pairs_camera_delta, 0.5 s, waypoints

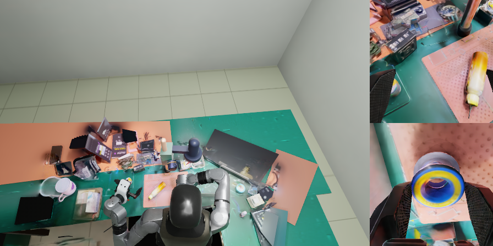R -7 363 1138, 0 45 90, -100 -6 3, 43. L -261 317 1014, 36 -30 88, 90 36 -25, 82. Camera 1199, 2 -53 -85

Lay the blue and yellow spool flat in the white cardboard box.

R: position x=+63 y=-14 z=-44 rotation rx=-0.6 ry=-0.6 rz=-0.7 grip=-11 | L: position x=+0 y=+0 z=+0
